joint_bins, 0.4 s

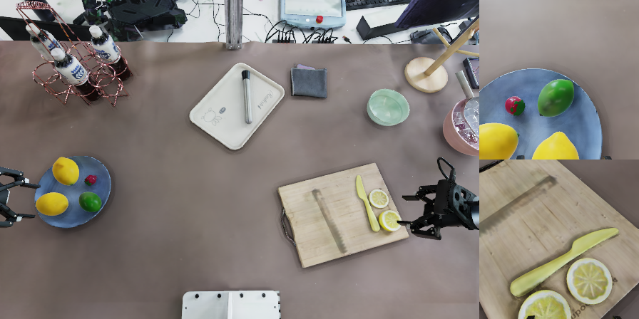R joints 38 -108 98 -12 115 7, 331 -491 67, 18 42 -89, 92 -40 0, 73. L joints -53 -77 -95 -164 -137 16, 353 518 116, 3 -47 -88, -100 -7 0, 75. Camera 212 -14 816, 35 -2 -94, -1 -100 1

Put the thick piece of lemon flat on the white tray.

127 126 127 133 130 126 213 128 128 128 128 128 128 220
